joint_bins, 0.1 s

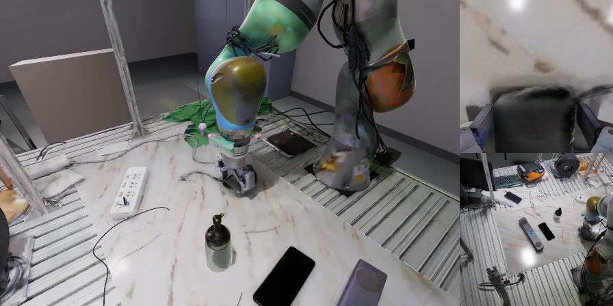R joints -23 29 5 -118 -14 37 -15, 372 -161 13, -6 -9 -99, 16 -98 8, 87. Camera 731 317 574, -47 -66 -58, -81 58 0

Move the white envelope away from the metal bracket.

124 124 128 129 130 133 122 255
